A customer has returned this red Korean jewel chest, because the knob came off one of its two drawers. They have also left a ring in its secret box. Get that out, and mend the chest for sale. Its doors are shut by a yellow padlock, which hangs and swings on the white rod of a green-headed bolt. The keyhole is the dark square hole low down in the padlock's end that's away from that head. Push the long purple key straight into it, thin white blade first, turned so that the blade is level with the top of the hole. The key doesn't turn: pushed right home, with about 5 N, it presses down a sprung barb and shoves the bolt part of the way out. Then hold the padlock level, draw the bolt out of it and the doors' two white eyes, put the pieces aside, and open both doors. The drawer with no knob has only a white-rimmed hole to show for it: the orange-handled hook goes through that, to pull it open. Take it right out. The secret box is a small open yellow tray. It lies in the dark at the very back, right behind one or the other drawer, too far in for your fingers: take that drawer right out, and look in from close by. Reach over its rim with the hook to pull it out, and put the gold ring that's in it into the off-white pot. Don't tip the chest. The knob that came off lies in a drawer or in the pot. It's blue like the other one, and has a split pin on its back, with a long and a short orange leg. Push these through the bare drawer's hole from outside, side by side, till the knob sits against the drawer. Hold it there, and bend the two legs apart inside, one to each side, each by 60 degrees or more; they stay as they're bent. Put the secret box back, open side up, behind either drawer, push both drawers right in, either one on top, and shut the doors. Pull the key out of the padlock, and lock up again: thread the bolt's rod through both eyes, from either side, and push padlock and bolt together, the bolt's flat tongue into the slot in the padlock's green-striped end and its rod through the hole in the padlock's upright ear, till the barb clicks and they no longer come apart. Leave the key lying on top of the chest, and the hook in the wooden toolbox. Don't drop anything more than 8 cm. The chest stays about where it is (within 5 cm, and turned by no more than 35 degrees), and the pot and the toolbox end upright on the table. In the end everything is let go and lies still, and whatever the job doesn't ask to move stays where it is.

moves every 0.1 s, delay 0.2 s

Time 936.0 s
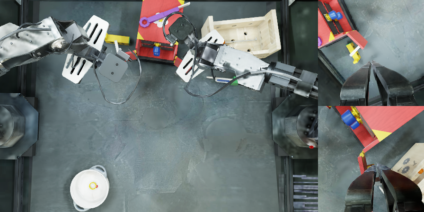C586 R513701298470592526568501574000 L458679290521598501455510411000

L505508511496478494500
L508511512496478494500
L510514513496478495500
L513520514495478496500
L516525516495478496500
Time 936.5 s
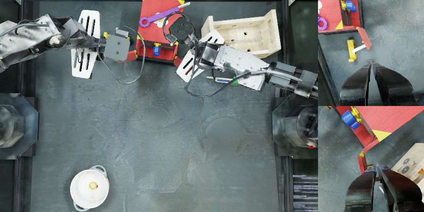C586 R513701298470592526568501574000 L461683294529596504491506401000

L519529518496480496500
L519529517497483496500
L515523513498487497500
L511520509498491498500
L509519507499493499500
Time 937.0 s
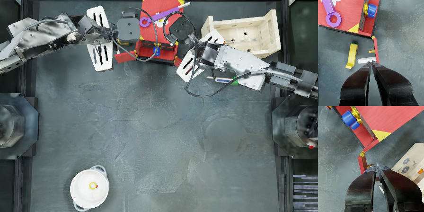C586 R513701298470592526568501574000 L468692299532594507518501402000

L508517506499494499500
L506515505499496499500
L504512503
L503511502
L502511501
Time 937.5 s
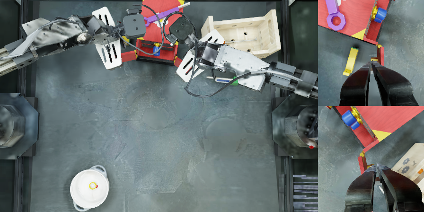C586 R513701298470592526568501574000 L471699302534594508526499403000

L502510501
L502510501
L501510501
L501507501
L501505501
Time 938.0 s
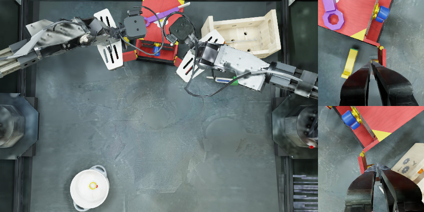C586 R513701298470592526568501574000 L472703302534594508527498404000

L501503501
L501502501
L502502501
L502502501
L501501501
hold
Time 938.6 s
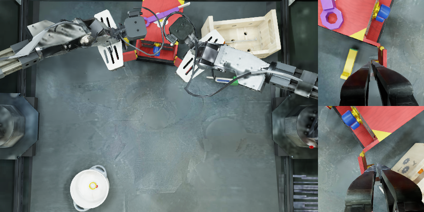C586 R513701298470592526568501574000 L472704302534594508527498404000

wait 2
R499500496 L501500496
R497499491 L501500491
R496499488 L502500488
R494499486 L502499486
R493500488 L503497487
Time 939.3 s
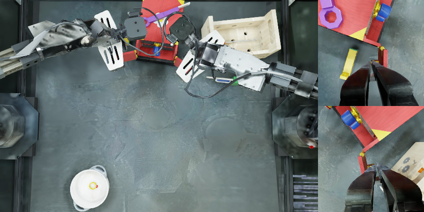C586 R513701297470592526569501573000 L472705302533594508528498404000

R493499490501499501500 L504495488
R491500491502499503500 L505495488501501497500
R490500491504499505500 L506495487502501496500
R490501491505498506500 L507495487502501494500
R490500492506498507500 L507496488502501493500
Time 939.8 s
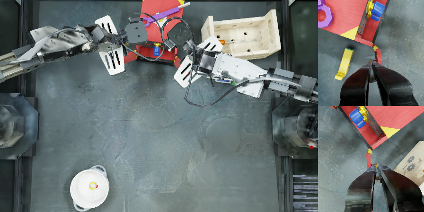C586 R511700294469591528569501572000 L472706299534594508528499404000

R490500493506498507500 L508496488502501492500
R489500493507498507500 L509495486502501491500
R487500492507497508500 L511495485502502491500
R486500491507496508500 L512496485503502491500
R485500491507496508500 L513496485503502491500
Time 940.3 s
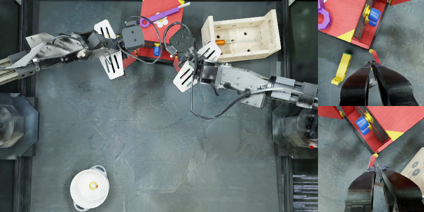C586 R508700293461584536570502571000 L474706297543590512529499404000

R484500492507497507500 L513496485503502491500
R483500492507497507500 L514496486503502491500
R483501494507496507500 L514496486502502491500
R484503496507496506500 L514495488502502490500
R486504499507497505500 L514495490503502490500
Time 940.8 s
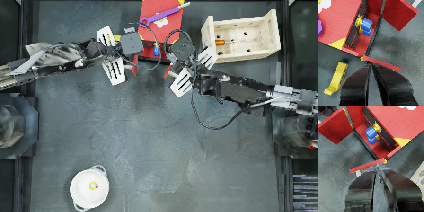C586 R504699292451575544570504571000 L478707295553584515529499404000

R488505501507497504500 L513495493503502490500
R490506503506497503500 L513495496503501491500
R492505506505497501500 L512496499501500492500
R495506508503498500500 L510498501501500494500
R497505509 L509499503500500496500
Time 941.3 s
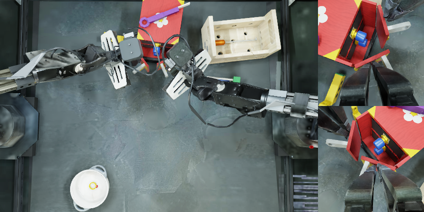C586 R499698292443566549568504573000 L483706293564575517527499404000

R498505510 L508501504
R499504510 L506500503
R499502511 L506497507
R498501512 L506495509
R499502511 L506496509
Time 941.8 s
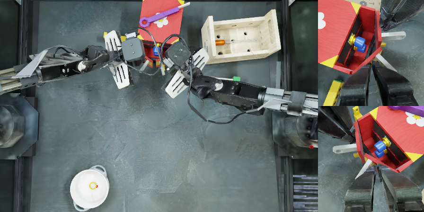C586 R498699293442565549567504575000 L485707294566573517526498403000

R498501509 L505495509
R499501508 L505495510
R499501507 L504495508
R499501507 L504495506
R499501507 L503495505
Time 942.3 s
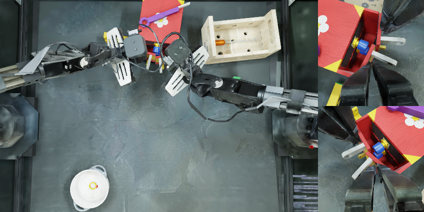C586 R498699294442565549566503575000 L486707296566573516526498403000

R499501506 L502496504
R500500504 L502496504
L502496504
L502497504
L501497503
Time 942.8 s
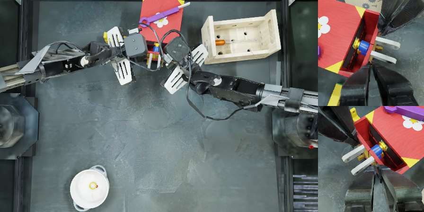C586 R498700296442565549567503574000 L487706296567573516526498403000

L501498502
hold
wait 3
R509494490500499499500 L488493495
R519488481500497499500 L476487488500501500500
R518488481 L477488488
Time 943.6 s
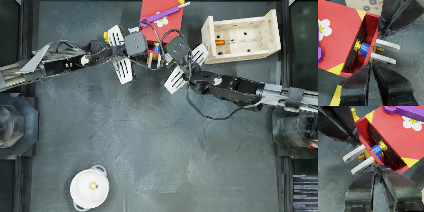C586 R498700296443565550567502574000 L487706297567572517526499403000

R524496481498494498500 L473499487500506501500
R532505481497491495500 L466509487499509503500
R534506483496491495500 L464510489498508503500
R537509487496491495500 L465512495497508503514
R540512489495490494500 L466516499498510504509
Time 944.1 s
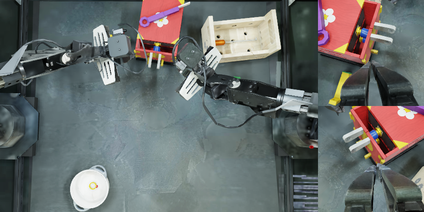C586 R508697290442568545561499579000 L476703296567573514520501402000

R542514489494490494500 L464519504497511504506
R529511491494495497500 L474514500497508503500
R529511491494495498520 L477513504497507503531
R534513489495491496520 L477516508497509503531
R541515489494491495515 L472520514497511504519
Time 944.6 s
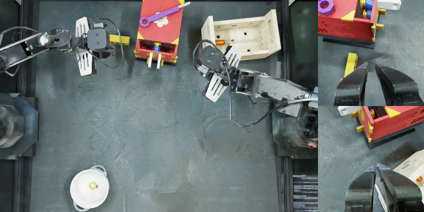C586 R524701287443575533546496589005 L462708300565576506507502400020

R529512491493496497500 L480514510497507502500
R529512490493496496521 L486512512498507502500
R534514488494493495521 L489513514498508502500
R542516489494491494512 L485515520498509502500
R529513492495495496500 L489510514498506502500
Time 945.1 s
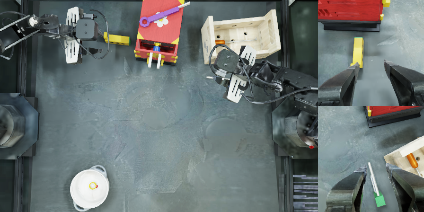C586 R537704285444580523534497594033 L452713308562579499497501400039

R527514491495496496500 L496512509498505501500
R527515489495493495500 L502513505499505501500
R530515490495493495500 L503514505499505501500
R526514491495495495500 L503512505499504500500
R517511491496497497500 L503509501498503500500
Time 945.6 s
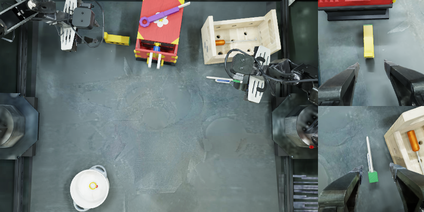C586 R550708283448584513521498598040 L448718317559580495490501400039

R512513491496498497500 L503504497
R510514492496498497500 L503501494
R510515493496498497500 L503501493
R509515493496498498500 L503501493
R508514493497498498500 L503501493
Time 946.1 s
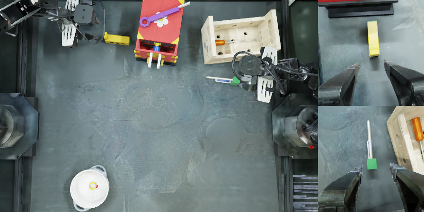C586 R556711282451587509516499599040 L448721319559581494489500401039

R508514493496499498500 L503501494
R508514492496499497500 L502501495
R507513492496499498500 L502501496
R505510492497499498500 L502501496
R504509493497500498500 L501501497
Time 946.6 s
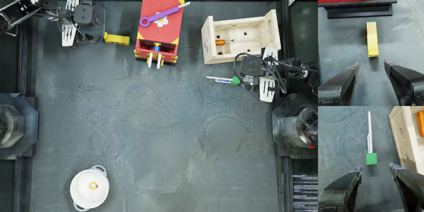C586 R559714282452588507512499599040 L448721319559580493489500401039

R503508493497500499500 L500501498
R503507493497500499500 L500501498
R503507493497501499500 L500501498
R503507493497501499500
R502505495
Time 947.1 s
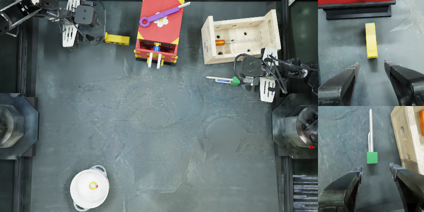C586 R559715282452588506511500599040 L449721318559580492488499401039

R501503496
R500501498
hold
hold
R496507500 L504506499
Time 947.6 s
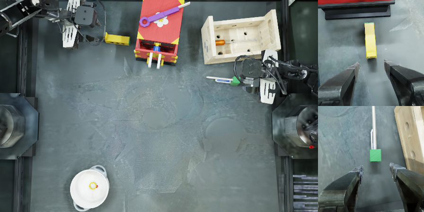C586 R560716280453588505512501599040 L449721318559580492488499401039

R492512501 L508511499
R491511501 L508512498
R493510500 L507511498
R493508500 L506509499
R494507500500500500500 L505508499
R495506499 L505506499
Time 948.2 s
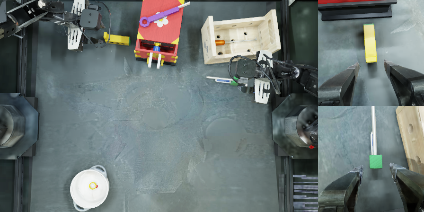C586 R557721281453588504513502599040 L451725317559580492488499401039

R495505500 L505506500
R495506500 L505507500
R495506500 L506506500
R495504500 L505504500
R497501499 L503501501
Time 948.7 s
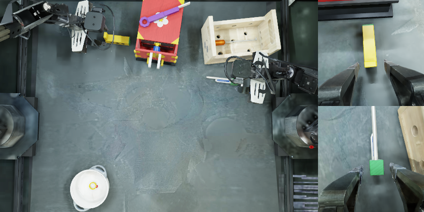C586 R556724281454589504514503599040 L453728317559580492488499401039

R498500499 L502499502
L501499502
R498499500 L501499502
R498499500 L501499502
L501499502
